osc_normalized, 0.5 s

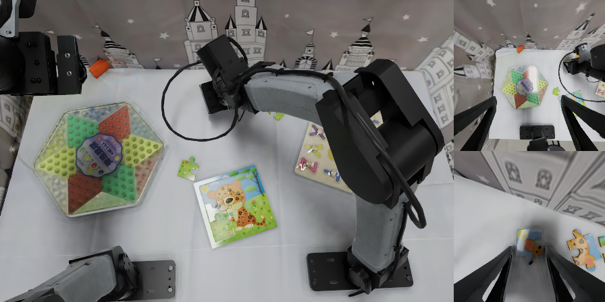R 406 29 18, 48 18 -86, 33 -94 -2, 52. L 271 271 314, 47 0 -88, 0 -100 0, 98. Camera 10 38 684, 35 -3 -94, -4 -100 1

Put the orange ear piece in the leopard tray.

[-0.004, 0.002, -0.009, -0.003, 0.001, 0.011, -0.06, 0.000, 0.000, 0.000, 0.000, 0.000, 0.000, -1.00]
